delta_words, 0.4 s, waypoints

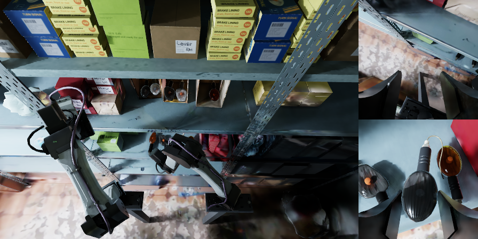R -11 1067 486, 31 34 89, 95 -3 -32, 53. L -382 671 371, -28 68 67, 92 -1 39, 59. Camera 1143, 0 84 54, 100 -1 0

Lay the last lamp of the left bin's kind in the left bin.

R left 1 up 13 tipaway 1 tipleft 1 close 41 L right 0 open 1
